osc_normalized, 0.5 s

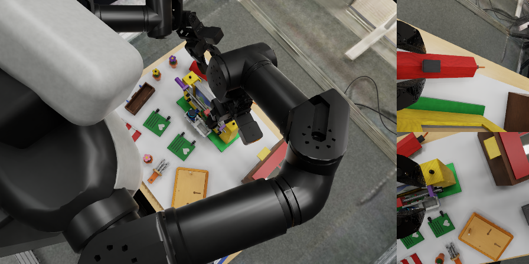R 330 -73 229, -12 0 -99, -96 24 12, 37. L 487 124 93, 17 -55 -82, -95 -30 0, 41. Camera 117 -236 1142, 15 19 -97, 78 -62 0

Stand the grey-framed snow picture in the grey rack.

[0.166, 0.306, 0.058, 0.148, -0.127, 0.264, 0.20, 0.000, 0.000, 0.000, 0.000, 0.000, 0.000, 0.10]
